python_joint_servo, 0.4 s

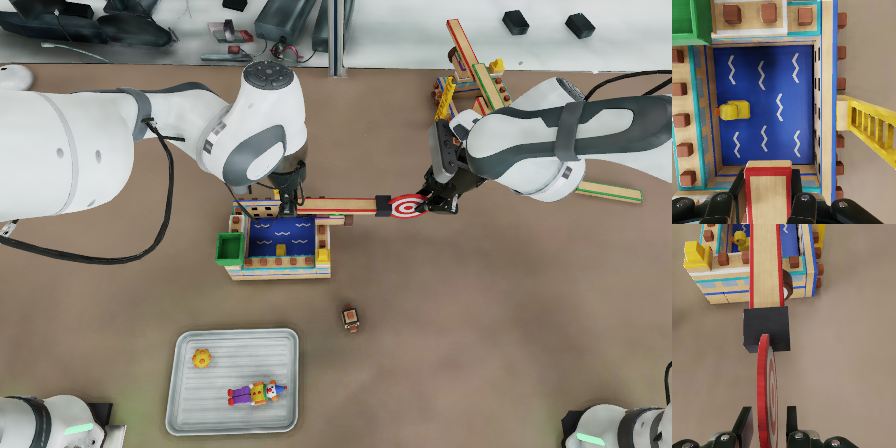R joints -9 14 40 -133 38 152 -93, 454 -178 145, -2 49 -87, 100 1 -2, 28. L joints -58 24 13 -111 -8 133 -130, 441 93 143, -1 -1 -100, 100 2 -1, 32. Camera 11 -1 904, 45 0 -89, 2 -100 1
right.servo_j([-0.151, 0.249, 0.697, -2.323, 0.668, 2.652, -1.626])
right.gripper.move(0.028)
left.servo_j([-1.011, 0.413, 0.234, -1.929, -0.142, 2.313, -2.272])
left.gripper.move(0.032)

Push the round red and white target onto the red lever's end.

right.servo_j([-0.275, 0.091, 0.619, -2.300, 0.544, 2.420, -1.574])
right.gripper.move(0.029)
left.servo_j([-1.011, 0.413, 0.234, -1.927, -0.141, 2.309, -2.272])
left.gripper.move(0.058)
